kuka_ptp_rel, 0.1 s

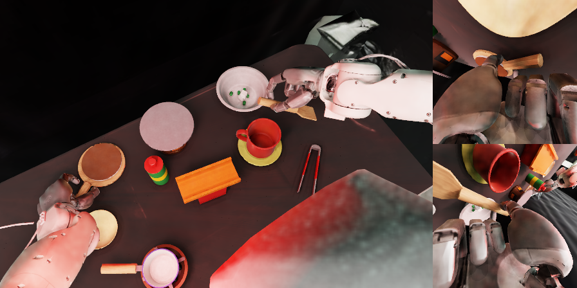R joints 92 -70 -16 101 -59 -4 -23, 483 -252 142, 10 55 -83, -85 47 21, 17, tips -42 -84 195, -38 -107 195, -23 -78 100, -3 -80 92, 15 -86 82. L joints 90 -40 -38 67 -51 -25 -22, 573 277 13, 24 -30 -92, 79 62 0, 43, tips -47 76 196, -45 128 198, -19 78 98, 0 79 92, 19 85 82. Camera 203 79 817, 34 -20 -92, -51 -86 0

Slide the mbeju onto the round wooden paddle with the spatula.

R: PTP_REL {A1 0.38, A2 -1.13, A3 -2.96, A4 0.25, A5 -5.11, A6 -0.51, A7 0.20}
R: GRIP(0.1)
L: PTP_REL {A1 -0.02, A2 0.02, A3 0.02, A4 -0.05, A5 0.00, A6 -0.05, A7 0.03}
L: GRIP(45.5)
